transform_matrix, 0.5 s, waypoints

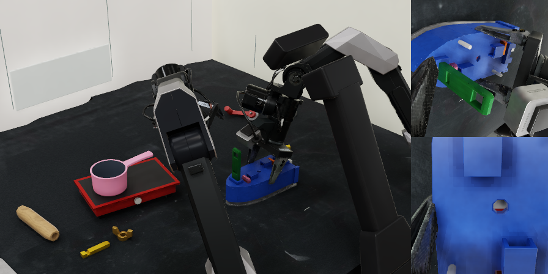R 324 -66 53, 5 37 -93, 99 -10 1, 80. L 388 36 167, 17 -69 -70, 16 -68 71, 93. Camera -491 881 843, 64 -60 -49, -68 -73 0
right matrix: 0.088 0.995 0.049 0.324 0.922 -0.100 0.373 -0.066 0.376 0.012 -0.927 0.053; gripper: 0.080
left matrix: 0.972 0.164 0.169 0.388 0.236 -0.682 -0.693 0.036 0.002 0.713 -0.701 0.167; gripper: 0.093

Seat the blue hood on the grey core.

right matrix: 0.089 0.995 0.044 0.324 0.922 -0.099 0.374 -0.067 0.377 0.008 -0.926 0.043; gripper: 0.063
left matrix: 0.972 0.165 0.169 0.388 0.236 -0.681 -0.693 0.036 0.001 0.713 -0.701 0.167; gripper: 0.094
